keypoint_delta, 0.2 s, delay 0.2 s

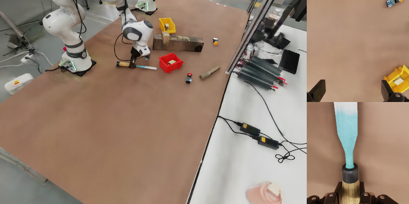R -116 850 975, -35 94 1, -4 0 -100, 29. L 512 418 1609, -7 99 8, -48 4 -88, 87. Camera 870, 5 80 60, 100 -6 0

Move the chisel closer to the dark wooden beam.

R475462525500500474501500532
